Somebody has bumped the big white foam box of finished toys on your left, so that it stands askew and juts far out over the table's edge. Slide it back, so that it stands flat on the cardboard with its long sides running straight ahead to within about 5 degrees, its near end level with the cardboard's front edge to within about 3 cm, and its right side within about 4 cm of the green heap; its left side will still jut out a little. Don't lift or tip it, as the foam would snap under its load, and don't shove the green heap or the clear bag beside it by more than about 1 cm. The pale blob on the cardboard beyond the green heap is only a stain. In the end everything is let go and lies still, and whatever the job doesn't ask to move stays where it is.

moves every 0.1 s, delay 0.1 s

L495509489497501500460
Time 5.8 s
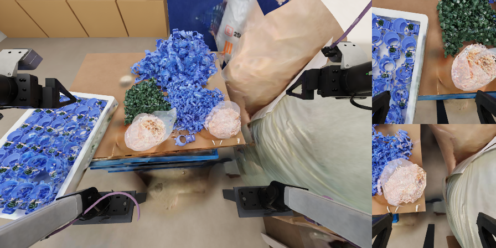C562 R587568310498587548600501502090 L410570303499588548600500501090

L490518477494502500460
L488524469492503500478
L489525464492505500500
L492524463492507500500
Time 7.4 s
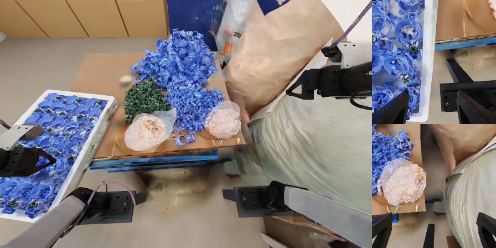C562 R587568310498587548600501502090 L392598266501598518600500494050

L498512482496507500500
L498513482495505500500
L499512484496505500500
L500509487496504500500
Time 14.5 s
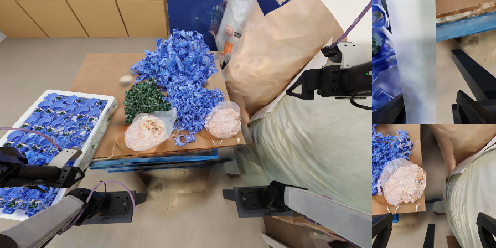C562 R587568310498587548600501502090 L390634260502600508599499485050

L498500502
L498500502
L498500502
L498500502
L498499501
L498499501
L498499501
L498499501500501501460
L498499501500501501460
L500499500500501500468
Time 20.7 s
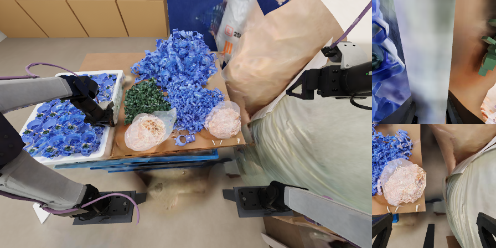C562 R587568310498587548600501502090 L408634315500600496600500508025

L502498543514514501490
L502498541514514502490
L502498538513513502490
L502498537513513501490
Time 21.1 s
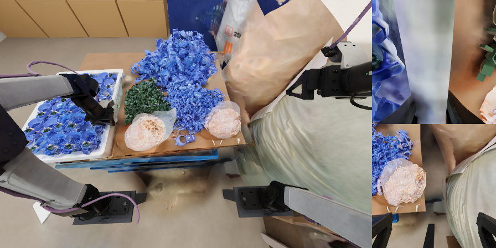C562 R587568310498587548600501502090 L408634317500600496600500508025

L502498537513513501490
L502498536513513502490
L502498535513513502490
L502498535513513501490
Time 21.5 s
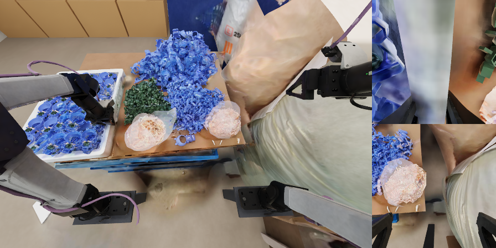C562 R587568310498587548600501502090 L408634317500600496600500508025

L502498535513513501490
L501499519508508501507
L500500504502502500500
L500500504
L500500503501501500514
L500501501500501500509
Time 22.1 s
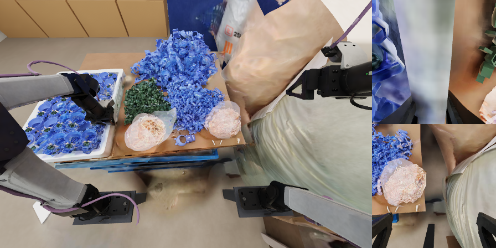C562 R587568310498587548600501502090 L408634318501600497600500508029

L500499500500501500505
L500497498
L500484498
L500470498
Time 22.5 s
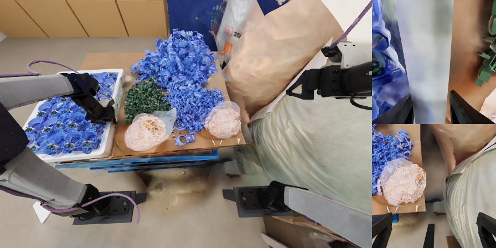C562 R587568310498587548600501502090 L408634319501600498600500508035

L500449499508501501500
L500432499517501502500
L500419497523500503500
L500417496525500502500
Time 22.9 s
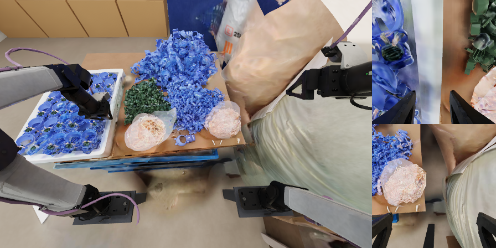C562 R587568310498587548600501502090 L408621320500600509600500507035

L500423495524500502500
L500427496523501502500
L498449498516501502500
L497468500510500501500
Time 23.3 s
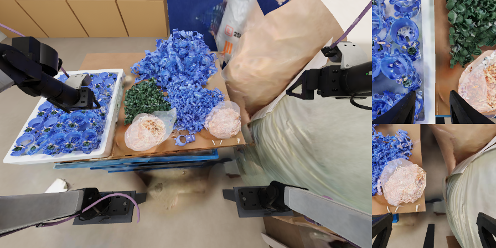C562 R587568310498587548600501502090 L409596319498593536600500507035

L497486500504500501500
L497494499
L496494499
L496494500
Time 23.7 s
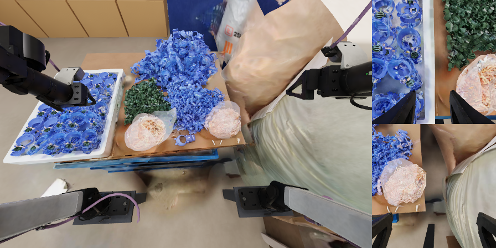C562 R587568310498587548600501502090 L409594319498593538600499507035

L496494500
L496494500
L496494500
L496494500
L497494500
L498494500
L499494501
L499494501
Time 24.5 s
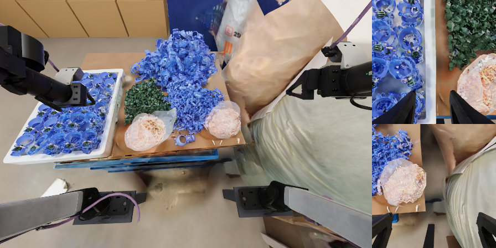C562 R587568310498587548600501502090 L408594319498593538600500507035

L499494501
L499495501
L499495501
L499495501
L499495500
L499496500
L499496500
L499496500
L499496500
L499496500
L499496500
L500496500
L500496500
L500498500
hold
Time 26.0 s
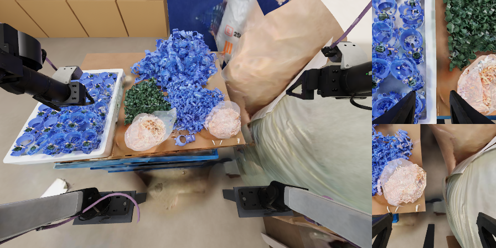C562 R587568310498587548600501502090 L408593319497592539600500507035

hold
hold
hold
hold
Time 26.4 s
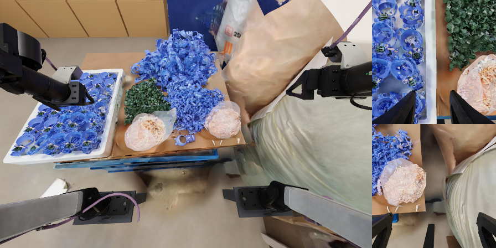C562 R587568310498587548600501502090 L408592319497592539600500507035

hold
hold
hold
hold
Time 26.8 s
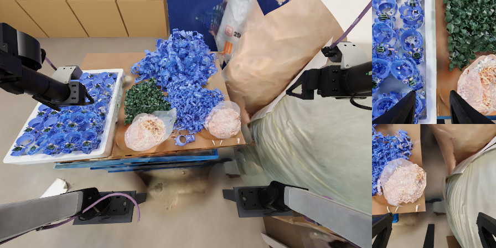C562 R587568310498587548600501502090 L408592319497592539600500507035

done
